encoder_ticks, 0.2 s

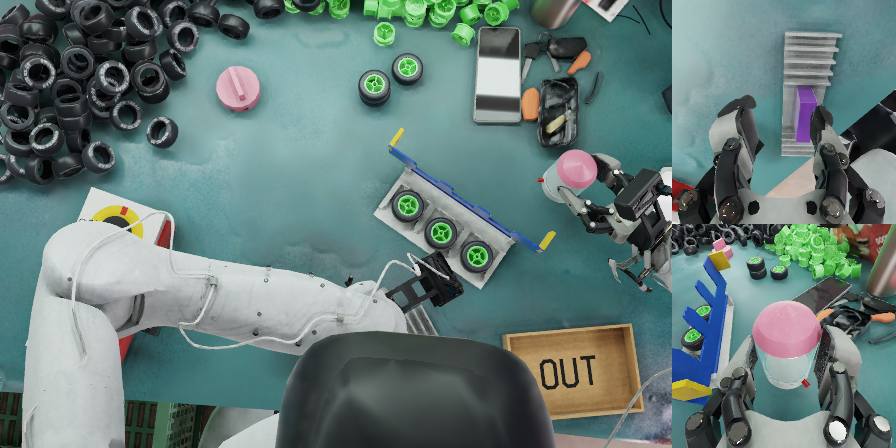R joints -15 -38 -46 -59 -19 -26 -60, 469 -300 109, 63 75 -18, 75 -65 -7, 60. L joints 22 -76 12 -105 25 40 -65, 236 -36 82, 10 -14 -98, -82 -57 0, 49. Camera 167 31 1299, 17 1 -99, 7 -100 0
1875,1621,1522,1378,1831,1752,1369,60,2302,1184,2188,850,2337,2508,1304,49

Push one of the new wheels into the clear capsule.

1913,1658,1524,1323,1868,1701,1405,19,2321,1191,2139,903,2355,2471,1306,54
